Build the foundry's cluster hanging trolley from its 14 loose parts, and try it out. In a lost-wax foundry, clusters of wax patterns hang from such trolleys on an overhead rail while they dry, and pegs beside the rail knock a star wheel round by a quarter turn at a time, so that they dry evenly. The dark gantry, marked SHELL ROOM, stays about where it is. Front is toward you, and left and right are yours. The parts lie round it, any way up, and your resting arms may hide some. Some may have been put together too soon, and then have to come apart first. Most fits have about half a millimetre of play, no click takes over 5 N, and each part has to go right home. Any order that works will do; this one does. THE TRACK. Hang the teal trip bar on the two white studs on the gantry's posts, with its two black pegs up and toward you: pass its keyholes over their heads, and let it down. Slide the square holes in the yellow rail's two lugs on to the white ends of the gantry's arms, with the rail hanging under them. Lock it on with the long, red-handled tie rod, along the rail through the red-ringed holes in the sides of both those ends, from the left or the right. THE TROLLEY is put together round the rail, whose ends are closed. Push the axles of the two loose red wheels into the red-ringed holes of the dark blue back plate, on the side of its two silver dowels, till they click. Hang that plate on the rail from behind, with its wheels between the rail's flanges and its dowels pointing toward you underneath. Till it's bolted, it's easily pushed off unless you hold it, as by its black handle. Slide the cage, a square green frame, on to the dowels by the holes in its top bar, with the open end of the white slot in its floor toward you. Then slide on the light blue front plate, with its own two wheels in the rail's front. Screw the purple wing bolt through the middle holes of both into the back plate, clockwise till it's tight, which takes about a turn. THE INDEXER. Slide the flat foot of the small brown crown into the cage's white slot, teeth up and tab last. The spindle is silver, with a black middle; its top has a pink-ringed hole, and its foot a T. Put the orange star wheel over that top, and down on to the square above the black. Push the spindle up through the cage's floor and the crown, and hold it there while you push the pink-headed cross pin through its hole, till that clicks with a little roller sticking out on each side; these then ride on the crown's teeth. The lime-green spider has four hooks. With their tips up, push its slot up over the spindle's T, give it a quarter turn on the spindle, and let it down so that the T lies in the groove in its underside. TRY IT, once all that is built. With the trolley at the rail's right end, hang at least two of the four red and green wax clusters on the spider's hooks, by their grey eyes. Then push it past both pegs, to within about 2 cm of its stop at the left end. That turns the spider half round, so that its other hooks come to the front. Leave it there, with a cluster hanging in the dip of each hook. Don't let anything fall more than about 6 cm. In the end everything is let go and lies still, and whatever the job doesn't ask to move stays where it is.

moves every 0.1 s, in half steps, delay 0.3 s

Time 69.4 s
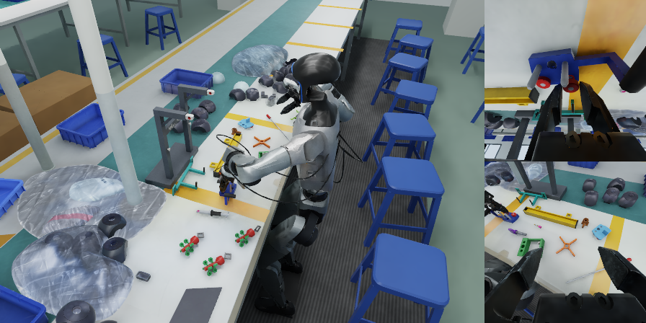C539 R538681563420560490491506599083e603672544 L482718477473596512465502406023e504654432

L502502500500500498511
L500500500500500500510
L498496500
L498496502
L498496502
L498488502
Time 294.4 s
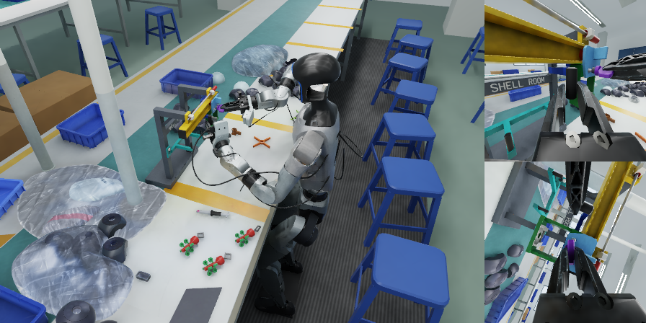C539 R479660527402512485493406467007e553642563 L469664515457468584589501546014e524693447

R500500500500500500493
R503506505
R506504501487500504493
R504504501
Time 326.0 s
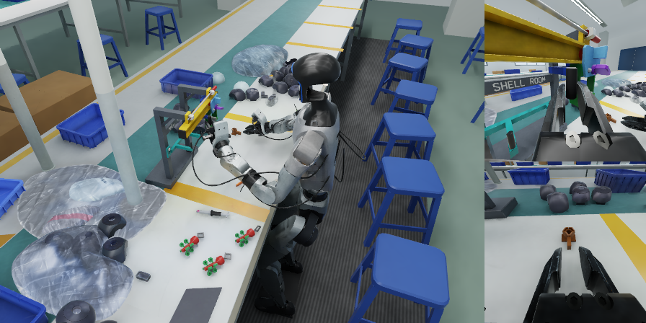C539 R502716574415537537540501592023e580674557 L468664515456468584588501547014e524693447

R476532513
R472532512
R474526512
R482524510
R491518505
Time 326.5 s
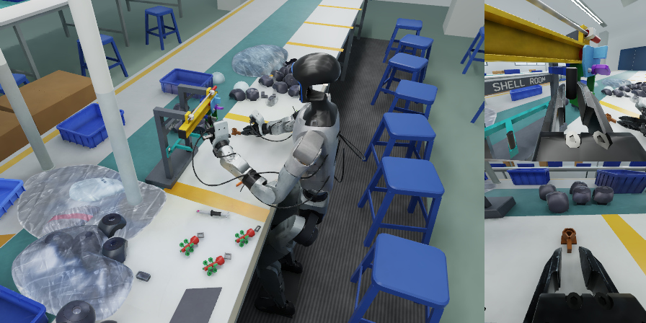C539 R498719576414535537540501592023e576677556 L468664515456468584588501547014e524693447

R498512500
R501508496501500496476
R499508494500500498476
R499506494498498498488
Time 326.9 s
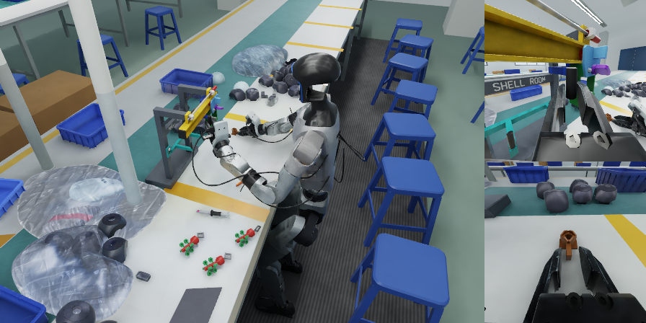C539 R495721578414535538540500592023e573678555 L468664515456468584588501547014e524693447

R499506494498498498493
R501506496498498498493
R501506496498500498493
R502506498
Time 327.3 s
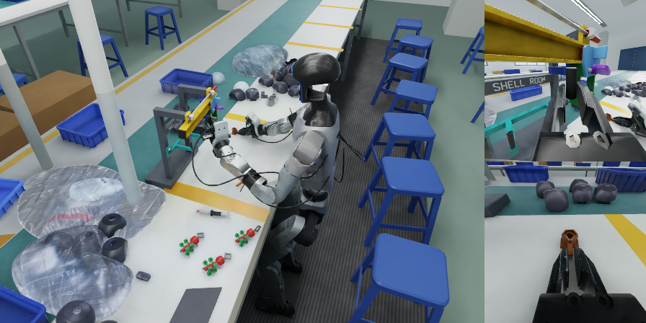C539 R495721578414536538540499592008e573679555 L468664515456468584588501547014e524693447

R502506498
R502504498
R502504498
R502504498
R502504500
R502504500
R502504500
R502504500
R502504500
hold
R502492500
R502480500
R501456496502500502493
R497432495501500506493
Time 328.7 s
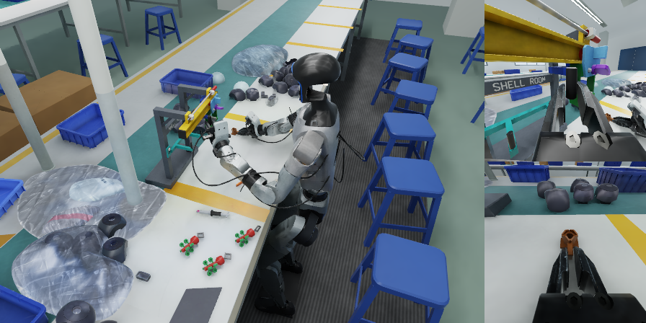C539 R495721577414536537539499592008e573678555 L468664515456468584588501547014e524693447

R492404471504490513493
R488388446505480519493
R487388421505472521493
R486388413503468523493
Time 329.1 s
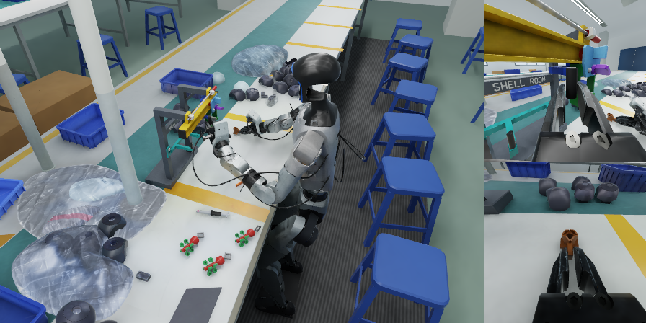C539 R497715576415539535537497593008e576673558 L468664515456468584588501547014e524693447

R489386411503468525493
R491386412503468525493
R483388409503472523493
R477390406503476523493
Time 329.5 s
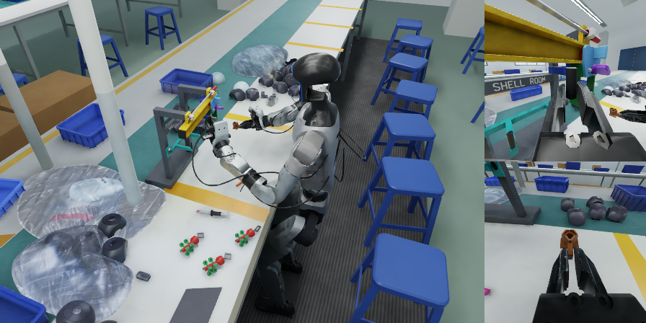C539 R497703563409535522522497598008e579665562 L468664515456468584588501547014e524693447

R463404404502486516493
R455416405500494512493
R452432410497506504493
R459452421499516494493
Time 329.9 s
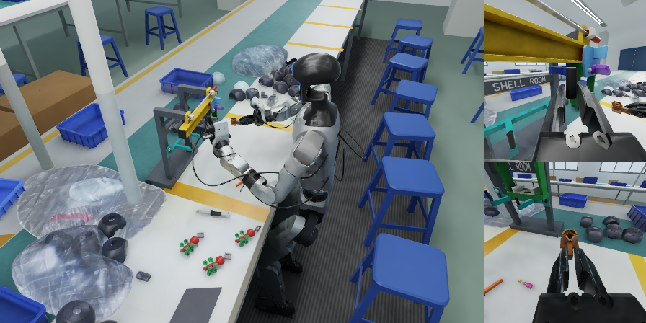C539 R495687548404527507506496600008e577659563 L468664515456468584588501547014e524693447

R466470445498526488493
R473484466498534486493
R480492487498534486493
R483490493497532490493
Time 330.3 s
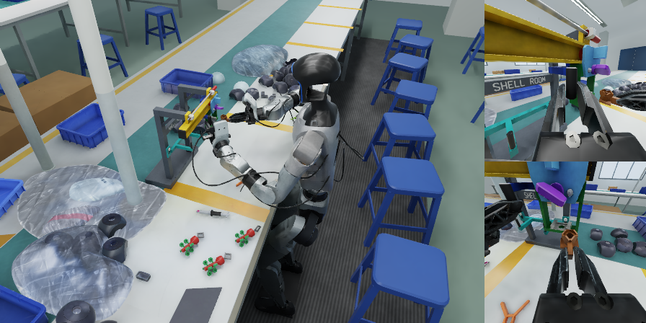C539 R485675530404526510510497599008e559666561 L468664515456468584588501547014e524693447

R490490503499522496493
R493490503498512502493
R497488510497508504493
R495484503495504505493
